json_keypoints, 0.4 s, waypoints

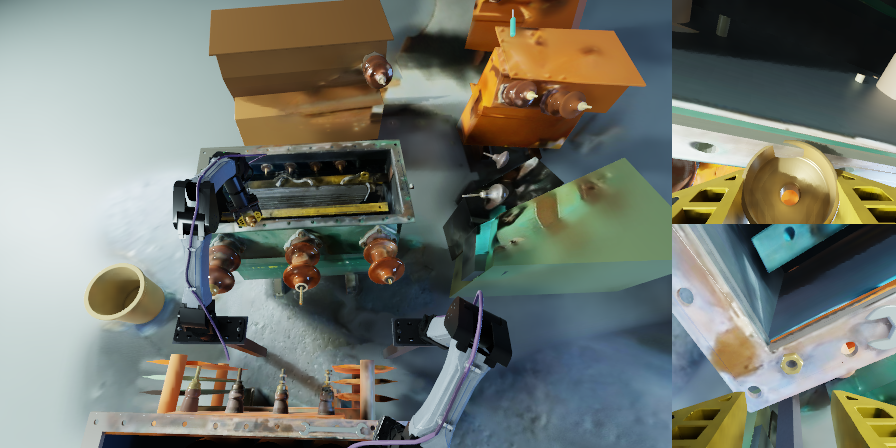R -255 -187 868, 0 0 -100, 47 88 0, 42. L 374 256 767, -39 -20 -90, 44 -90 1, 37. Camera -145 -42 1767, 45 0 -89, 1 -100 1
{"right": {"points": [-254.6, -187.6, 987.7, -269.3, -214.6, 867.7, -240.2, -159.8, 867.8]}, "left": {"points": [420.5, 280.1, 874.9, 386.6, 230.3, 767.3, 361.6, 281.2, 766.6]}}

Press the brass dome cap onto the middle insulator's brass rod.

{"right": {"points": [-254.1, -188.4, 989.5, -268.2, -215.6, 869.5, -238.7, -161.9, 869.5]}, "left": {"points": [417.9, 279.3, 872.3, 378.1, 236.0, 765.2, 358.4, 277.5, 765.6]}}
